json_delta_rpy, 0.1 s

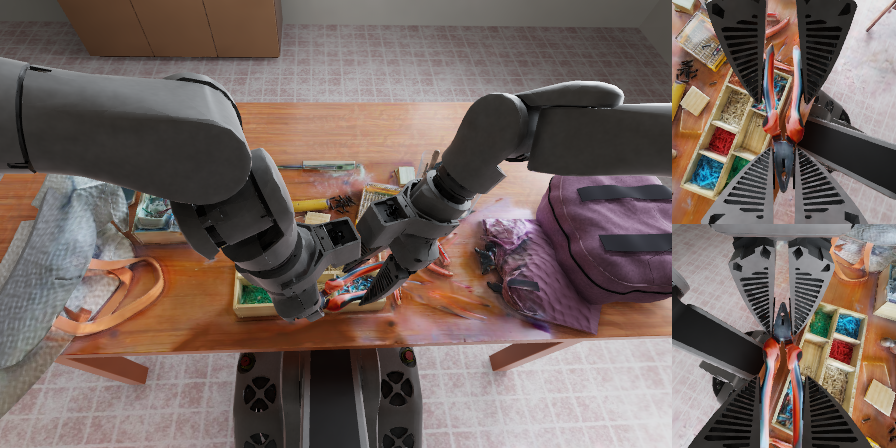R 419 -45 165, -17 42 -89, 93 37 0, 55. L 385 34 165, 7 -16 -98, -93 -37 -1, 26. Camera 188 22 742, 52 -5 -85, -4 -100 3

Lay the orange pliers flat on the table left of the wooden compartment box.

{"right": {"grip": 0.17}, "left": {"position": {"x": 0.2, "y": -0.3, "z": -0.3}, "grip": 0.00}}
